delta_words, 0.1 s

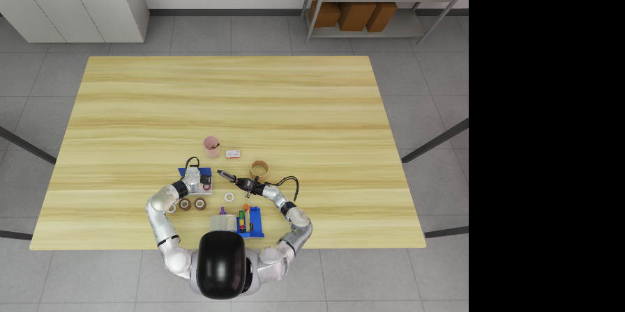R 23 1023 322, -82 39 41, -36 19 -91, 20. L -177 1024 315, -13 99 10, -6 -11 99, 34. Camera 1101, 0 92 40, 100 0 0

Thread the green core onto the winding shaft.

R right 0 close 20 L right 12 up 17 away 1 tipaway 2 ccw 2 tipright 11 close 7
